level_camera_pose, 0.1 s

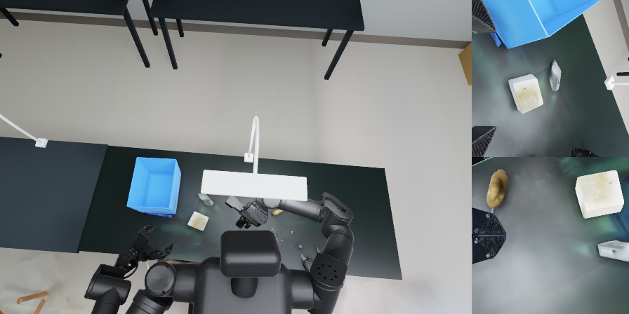R 39 1284 192, -26 97 -3, 56 18 81, 1. L -289 1192 127, 45 72 53, 77 0 -64, 108. Camera 1382, 1 92 38, 100 -2 0
R510821298474597497556518581001 L428798282545572553577500436108

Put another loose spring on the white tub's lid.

R494820301465593493544523587000
